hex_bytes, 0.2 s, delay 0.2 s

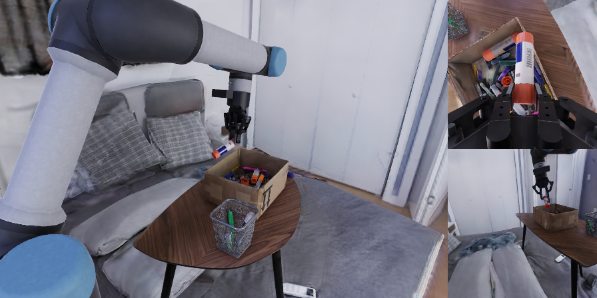R 40 357 866, -8 97 -25, -52 17 84, 25. Camera 544, 0 42 91, 100 -1 0

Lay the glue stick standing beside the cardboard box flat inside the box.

7837EF8477ED89C774FFF
